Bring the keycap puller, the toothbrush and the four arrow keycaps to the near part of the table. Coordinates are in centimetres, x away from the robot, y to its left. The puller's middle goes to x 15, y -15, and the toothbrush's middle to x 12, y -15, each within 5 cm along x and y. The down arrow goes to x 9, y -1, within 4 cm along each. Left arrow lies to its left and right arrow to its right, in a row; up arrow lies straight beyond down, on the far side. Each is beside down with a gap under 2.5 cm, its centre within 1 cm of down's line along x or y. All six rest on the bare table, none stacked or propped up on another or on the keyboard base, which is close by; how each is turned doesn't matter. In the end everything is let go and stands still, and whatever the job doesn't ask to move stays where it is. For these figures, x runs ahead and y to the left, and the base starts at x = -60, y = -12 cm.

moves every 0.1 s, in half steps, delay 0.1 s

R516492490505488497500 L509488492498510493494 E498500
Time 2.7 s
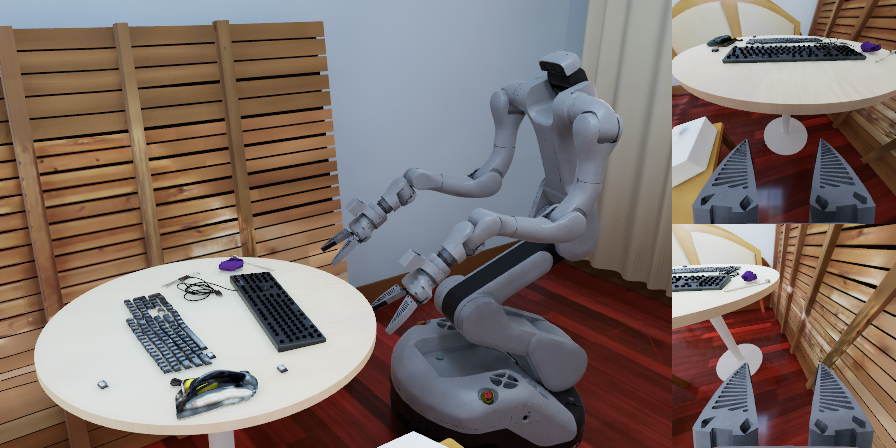C521 R491721758425562476471502596119e636666793 L528725649427564476468499595119e672666682 E500530

R531488481509478492500 L517480486496520486494
R541482475513470492489 L520464475493526481486
R544476472516466490489 L524460470492528479490
R546476475516466490489 L526456464490530478486
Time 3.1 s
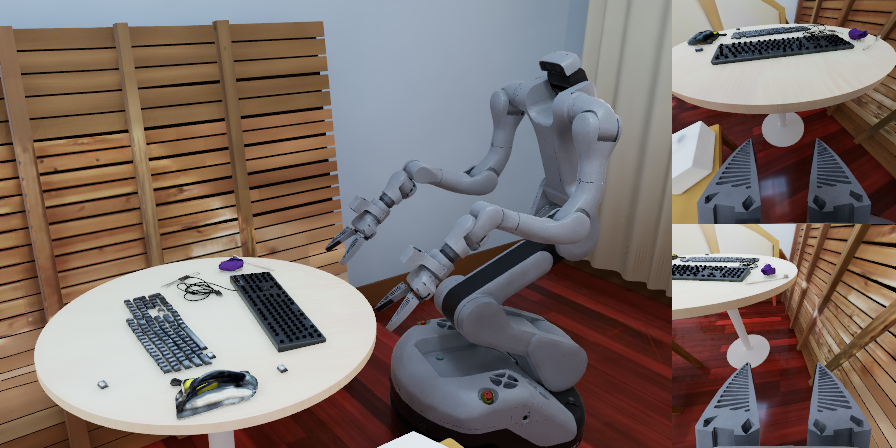C521 R500719752435569467452497588107e632666800 L533721647433573487486505599102e670660669 E500530

R543474476516466490494 L527456462490530478491
R544476474516464490491 L526454458490528480486
R541474475516464490494 L525456455488528479491
R540472479515466492490 L527458456488528479487
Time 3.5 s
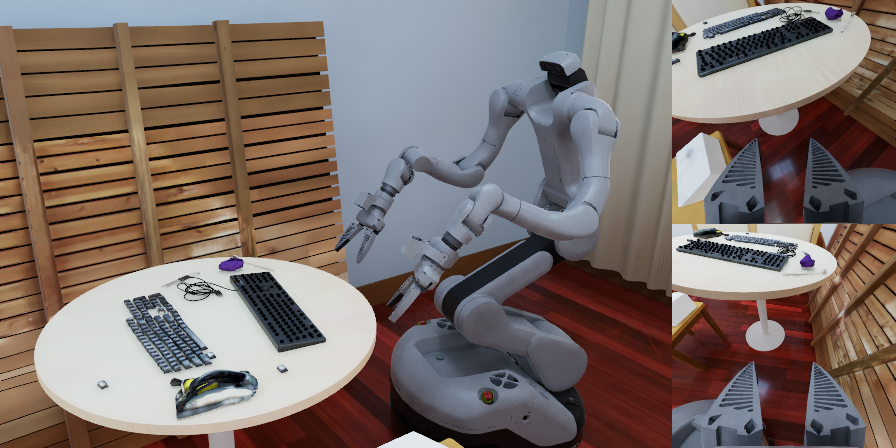C521 R511715744451577459431494572095e622663811 L539714644443582497511511599082e665645650 E500530

R538470479517466493493 L526454452486528479492
R541470477517466493491 L526454452485528481487
R535468484518468495494 L520448450485526483492
R528464492521468498490e396404557 L517448453482528484488
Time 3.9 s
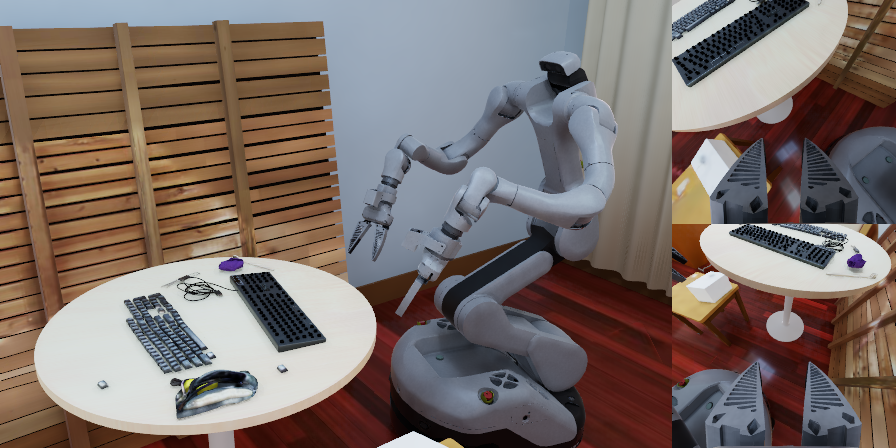C521 R525712735470585457412494548079e605651823 L547708639459591501537516592062e660623636 E500530

R518458495521468500493e409408530 L514444456481528486492
R515454486518468502491 L513442454481528488488
R526456472517468499494 L511442457481528488493
R531458470516468501490 L510444461481528488489
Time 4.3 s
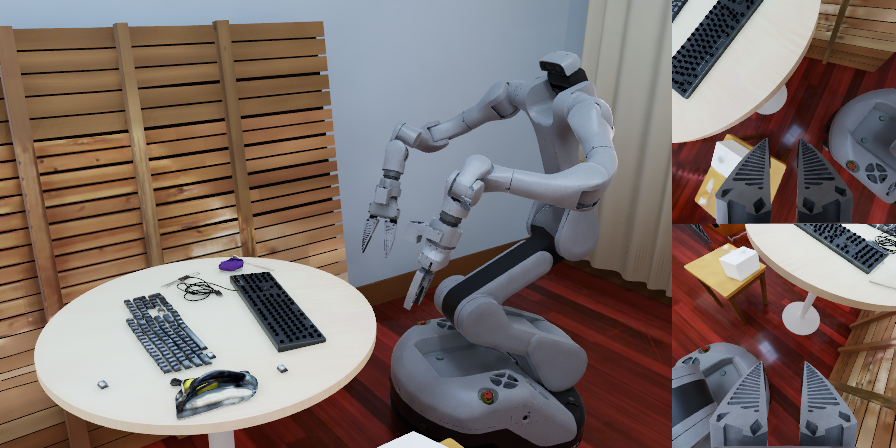C521 R533708732482591463404491527067e591638826 L552702634470595498556520581048e656608632 E500530

R529454469516466503493 L507444464481528488493
R534458467518466504491 L509446465481528488489e483424495
R534454460516466503494 L510448468481528488493e487426496
R532456458515466505491 L501442471483524493492
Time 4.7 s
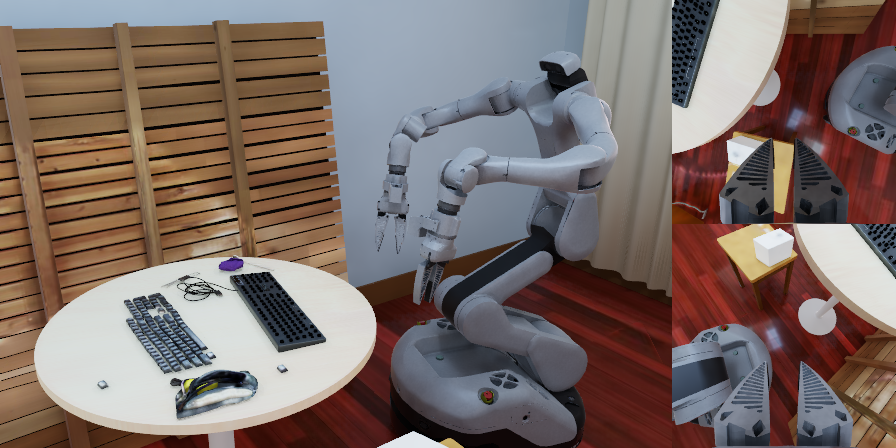C521 R544703727491596472400491501053e581624820 L557696628481598491573521565033e653597630 E500530

R535458456517466505494 L500452479485522493500
R539460456517464505491e462412440 L501476490493512496500
R539458456515464507494e467408437 L494486498e496470501
R535456455513466506490 L496496499e496470501
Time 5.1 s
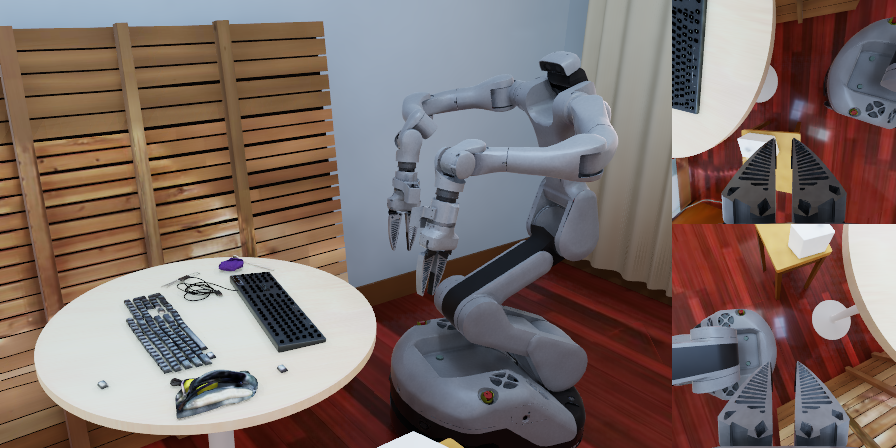C521 R553698720495598483403490476040e574610809 L559693626484598487580520556028e652590630 E500530

R535464461513470504493 L487482494
R524474470511476506500 L493488496
R519480474507482504495
R519484481507484504495 Le497476501
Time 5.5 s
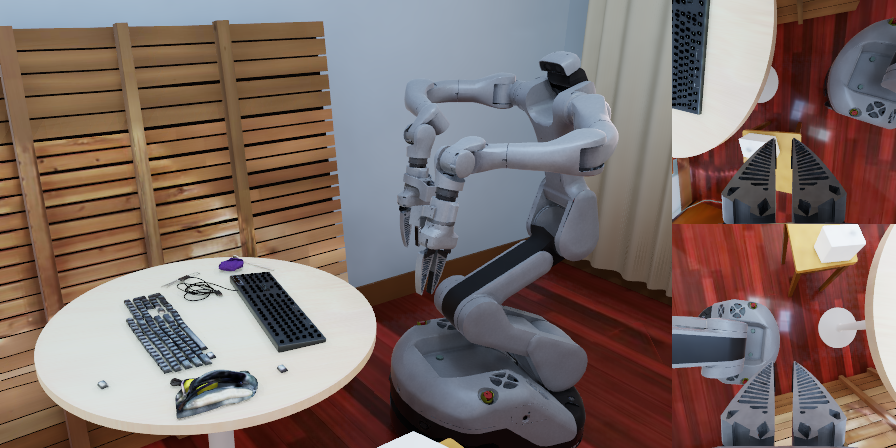C521 R560693715495599490409492459030e572598799 L557690625482597487580522556028e651587630 E500530

R516488484508486502500e500454468 Le496472501
R512490487506488502500e500454475 L487480496
R503486484501492503500
R506490489501494503500 L504504501
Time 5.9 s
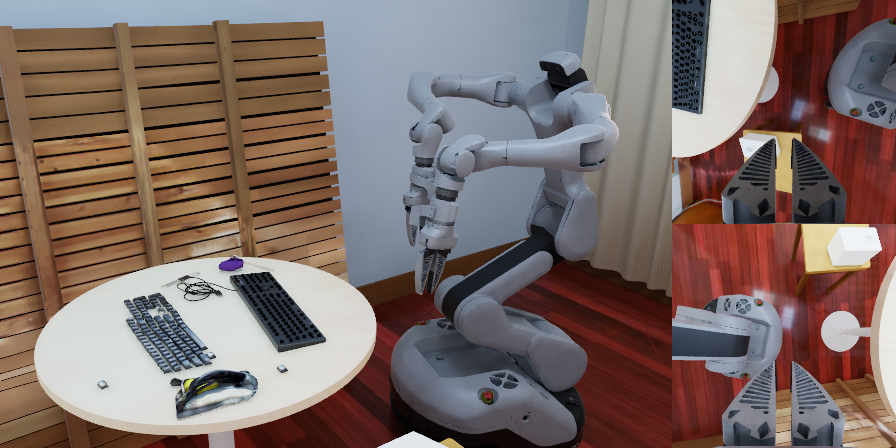C521 R563691712495600493413492452027e572592794 L557690625482597486580523556028e651584630 E500530

R510496495504494501500 L504504501
R507498498e502476488 Le497476503
R505496497502496501500e501472490 Le497476503
R502492492501494503500 L489486496
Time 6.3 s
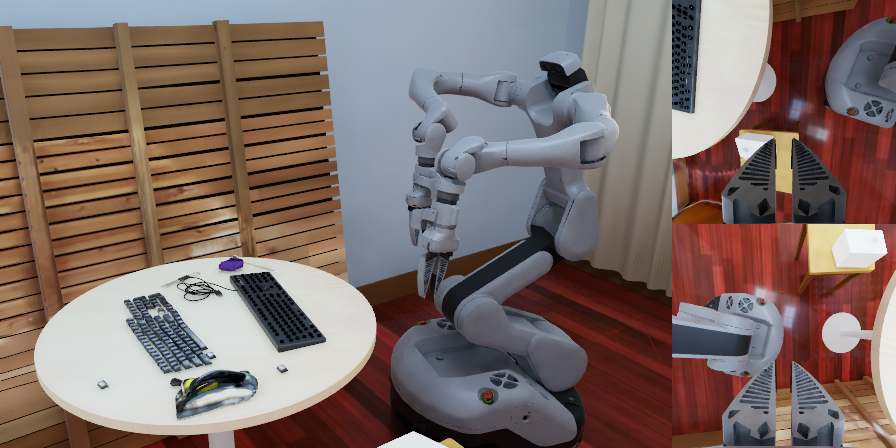C521 R565691712495600495414493449027e572589792 L557690625482597486579522557028e650583631 E500530

R504494493502494501500
R503498497 L504506501
L504506499
hold
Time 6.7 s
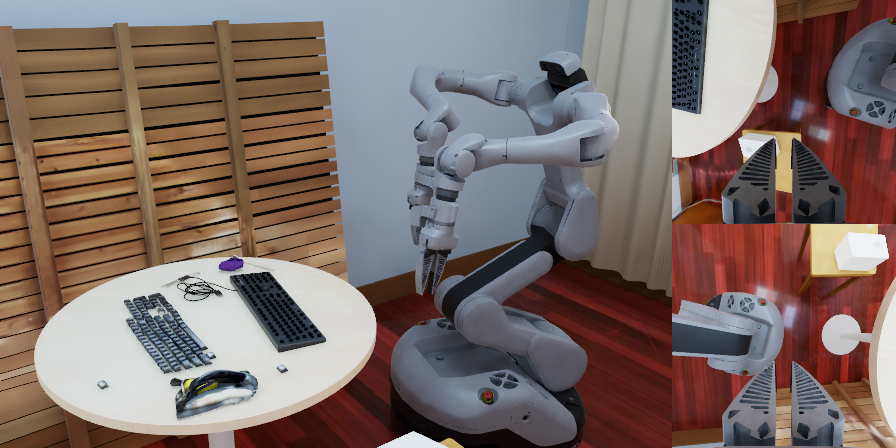C521 R565690710495600496415493447027e573587790 L557690625482598487580522556028e650582631 E500530

hold
B505500498
B510500496
B515499495
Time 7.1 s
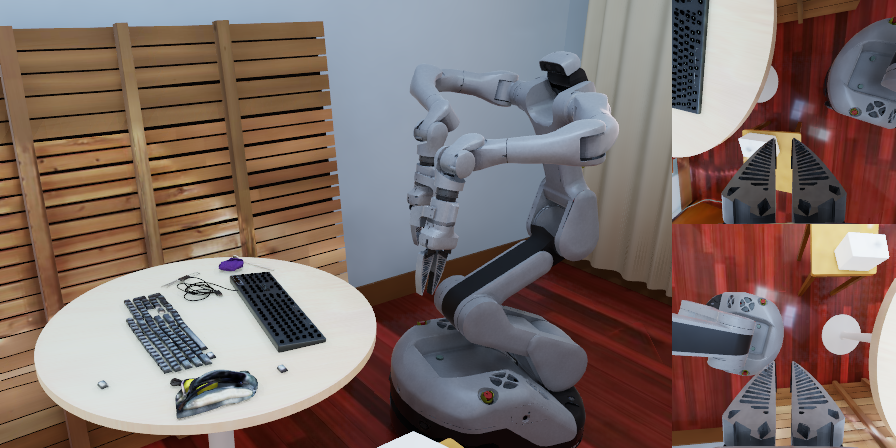C521 R565690710495600496415493447027e572587790 L557690625482598487580522556028e649581630 E500530

B518499495
B520499494
B521499493
B521499493
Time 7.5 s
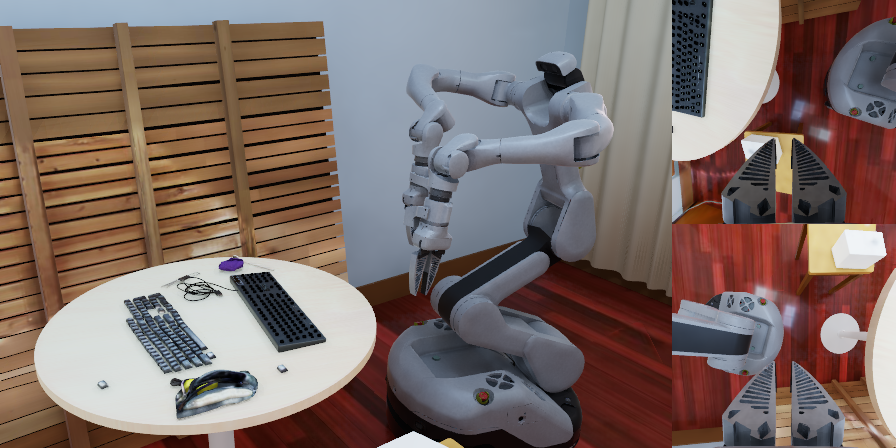C521 R560690710495600496415493448027e569587790 L552690625482598487580522556028e644581629 E500530

B522499493
B522498494
B522498493
B522498493
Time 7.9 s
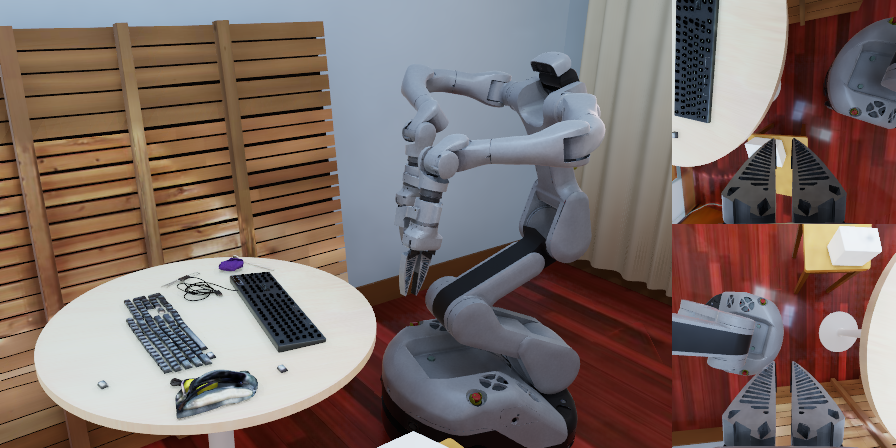C521 R555690709495600496414493449027e565587789 L545690624482598487581522554028e638581628 E500530

B521498493
B521498493
B521498494
B521497494
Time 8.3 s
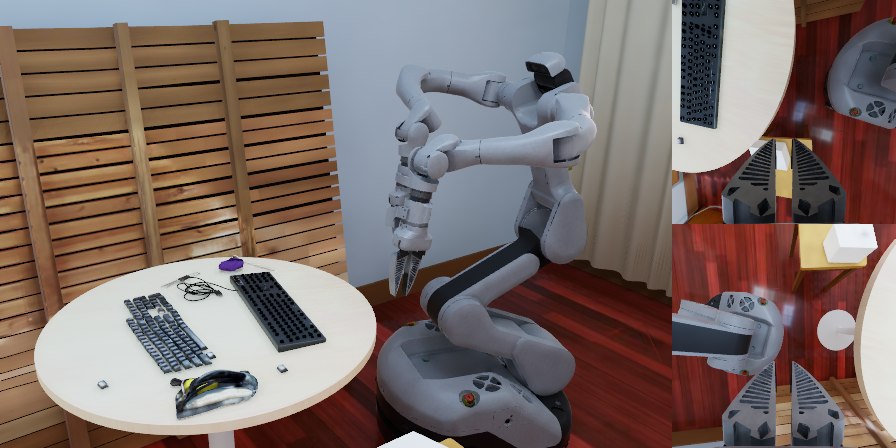C521 R550690709495600496414493450027e560587788 L539690624482598487582522553028e632581626 E500530

B522497494
B522497494
B522497493
B522498493
